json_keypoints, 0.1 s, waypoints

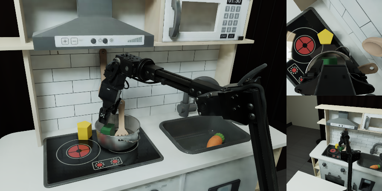R 415 139 73, 27 16 -95, 74 -66 10, 44. Camera -104 294 353, 83 -41 -38, -42 -90 4
{"arm": {"points": [383.6, 119.5, 186.9, 391.6, 159.8, 69.7, 439.3, 117.3, 75.9]}}

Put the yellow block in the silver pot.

{"arm": {"points": [380.1, 153.6, 199.0, 401.4, 199.2, 84.6, 446.5, 146.2, 93.3]}}
